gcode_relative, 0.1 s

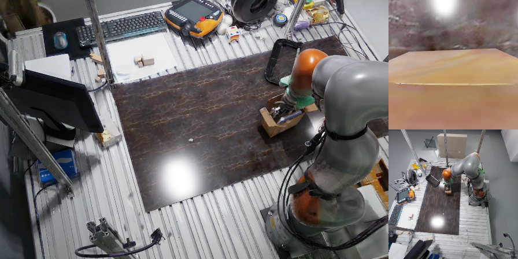R 450 -151 55, 6 0 -100, 12 -99 0, 51. Camera -88 536 1349, 40 -20 -89, -32 -94 7

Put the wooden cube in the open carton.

G91 G1 X0.1 Y0.0 Z-0.5 A0.0 B0.0 C0.0 S10.5
